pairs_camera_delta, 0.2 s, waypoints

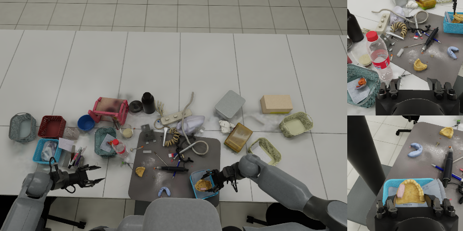R 159 359 1168, -55 49 67, -28 -87 40, 64. L -355 283 1100, 63 2 77, 44 81 -39, 59. Camera 1303, 0 -43 -90

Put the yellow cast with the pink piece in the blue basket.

R: position x=+5 y=+19 z=+29 rotation rx=-0.3 ry=+0.0 rz=-0.5 grip=-41 | L: position x=+0 y=-1 z=+1 rotation rx=-0.1 ry=+0.2 rz=-0.1 grip=+1
